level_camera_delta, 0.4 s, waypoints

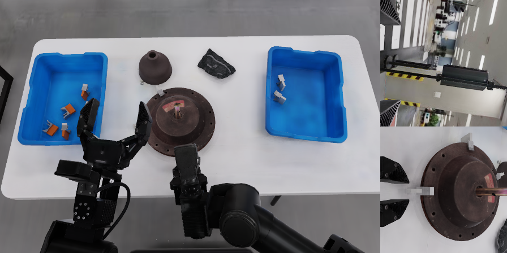R -12 801 196, -9 81 57, 99 0 16, 25. L -151 549 300, 13 -13 98, 98 -15 -15, 104. Camera 864, 0 93 38, 100 0 0

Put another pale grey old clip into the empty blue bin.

R500525516499497499501
